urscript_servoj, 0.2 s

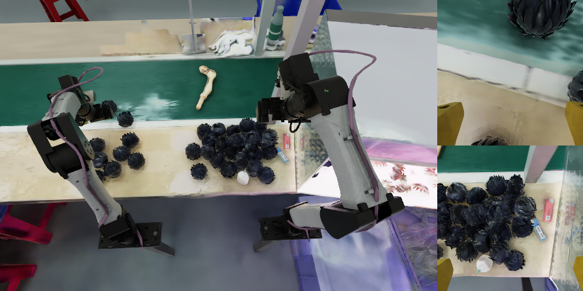R joints 16 77 97 -83 7 14, 273 -220 320, 49 1 -87, 0 -100 -1, 94. L joints 22 121 96 -44 2 7, 456 459 83, 35 10 -93, 26 -97 -1, 84. Camera -129 -18 865, 49 -2 -87, -5 -100 0
servoj([0.2855, 1.3412, 1.6994, -1.4401, 0.1251, 0.2515]) # right
rq_move(0) # right
servoj([0.3870, 2.1205, 1.6813, -0.7666, 0.0375, 0.1213]) # left
rq_move(29) # left

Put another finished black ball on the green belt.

servoj([0.4367, 1.9862, 1.5520, -0.8403, 0.0651, 0.2109]) # left
rq_move(28) # left
